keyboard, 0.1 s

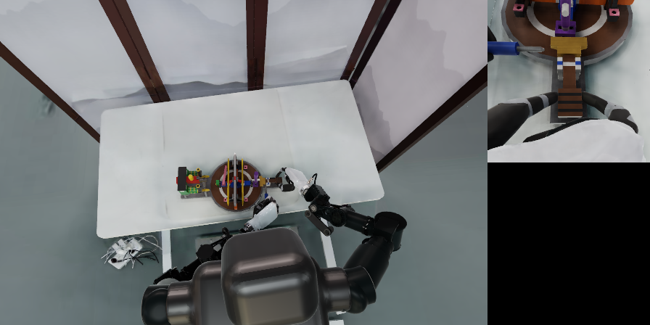R 121 1202 381, -73 68 -2, -5 -2 100, 23, tips -30 132 183, -35 171 192, -34 130 137, -57 133 135, -75 133 133. L 74 1192 292, -5 71 71, 100 1 6, 13, tips 46 133 179, 52 163 188, 48 129 136, 70 130 131, 89 132 128. Camera 1244, -1 93 36, 100 2 0

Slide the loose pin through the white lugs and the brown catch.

R> x23 L> d2 f2 x13
